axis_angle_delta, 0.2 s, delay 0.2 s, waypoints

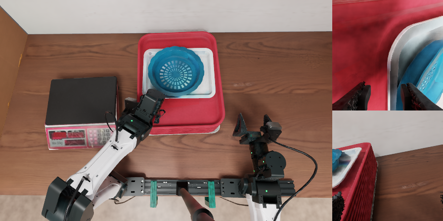R 241 -249 190, 100 2 -10, 0 -99 -17, 90. L 318 111 162, 66 -9 -74, 74 -2 67, 29. Camera 32 45 916, 31 2 -95, 1 -100 -2

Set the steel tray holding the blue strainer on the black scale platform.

right position: 0.0 0.0 0.0
left position: 0.5 0.0 0.5; rotation: -0.30 -0.79 0.54 1.0; gripper: 2.8
